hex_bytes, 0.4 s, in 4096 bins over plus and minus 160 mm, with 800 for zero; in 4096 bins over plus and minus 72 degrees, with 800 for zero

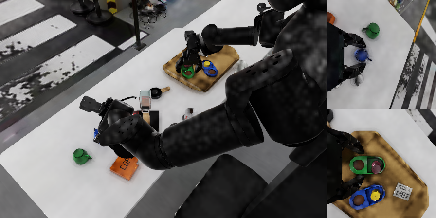R 139 904 980, -2 97 25, 100 0 7, 83. L -285 882 551, -48 87 11, 21 0 98, 60. Camera 918, 0 79 62, 100 0 0

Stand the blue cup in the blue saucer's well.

6FC7B65EA9187AF7B622F8288266607957F3805CF2
